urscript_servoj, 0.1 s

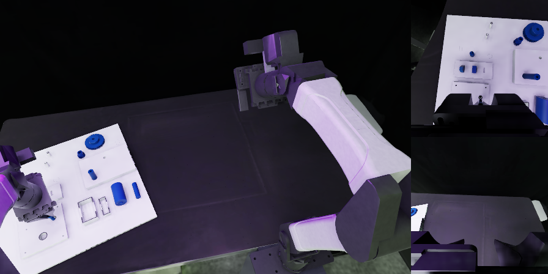R joints 0 72 70 -40 0 0, 336 -249 222, 74 1 -67, 0 -100 -1, 73. L joints 17 76 44 -33 0 0, 245 326 51, 39 12 -91, 29 -96 0, 9. Camera -131 8 719, 61 -16 -78, -25 -97 0
servoj([0.0054, 1.2549, 1.2236, -0.7061, -0.0057, 0.0058]) # right
rq_move(3) # right
servoj([0.3017, 1.3324, 0.7641, -0.5802, -0.0006, 0.0020]) # left
rq_move(224) # left

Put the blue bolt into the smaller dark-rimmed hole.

servoj([0.3046, 1.3261, 0.7613, -0.5647, -0.0009, 0.0052]) # left
rq_move(255) # left
